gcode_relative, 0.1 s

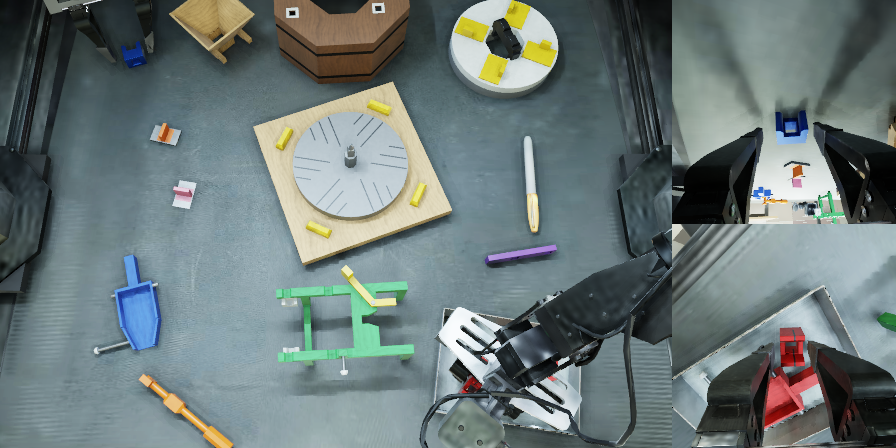R -204 -167 19, -19 16 -97, 63 78 0, 29. L 259 292 20, -39 -13 -91, 32 -95 0, 46. Camera -247 -8 722, 33 1 -94, 0 -100 0

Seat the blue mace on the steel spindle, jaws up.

T1 G91 G1 X2.8 Y-1.0 Z13.8 A0.5 B0.3 C-0.2 S29.9
T2 G91 G1 X0.0 Y0.0 Z0.0 A0.0 B0.0 C0.2 S0.7
